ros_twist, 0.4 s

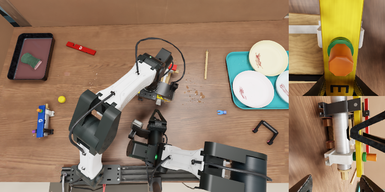R 225 7 70, 92 -7 -38, 36 -20 91, 52. L 321 27 78, 1 2 -100, -96 28 -1, 26. Camera 63 38 795, 33 2 -95, -2 -100 -3

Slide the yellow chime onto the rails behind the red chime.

right_twist: {linear: {x: 0.000, y: 0.000, z: -0.001}, angular: {x: 0.00, y: 0.00, z: 0.00}}
right_gripper: {position: 0.052}
left_twist: {linear: {x: -0.001, y: 0.001, z: -0.005}, angular: {x: -0.01, y: 0.02, z: 0.00}}
left_gripper: {position: 0.041}
